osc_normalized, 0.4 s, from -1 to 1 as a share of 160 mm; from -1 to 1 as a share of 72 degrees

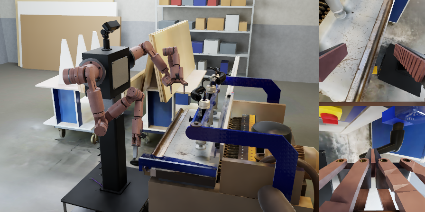R 311 -399 -11, 14 -55 -82, 5 -83 56, 0. L 377 162 172, 24 -59 -77, -93 -37 0, 80. Camera 933 -1742 806, -32 88 -34, 94 34 0

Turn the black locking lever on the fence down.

[0.003, -0.113, -0.253, -0.135, -0.006, -0.002, 1.00, 0.000, 0.000, 0.000, 0.000, 0.000, 0.000, -1.00]
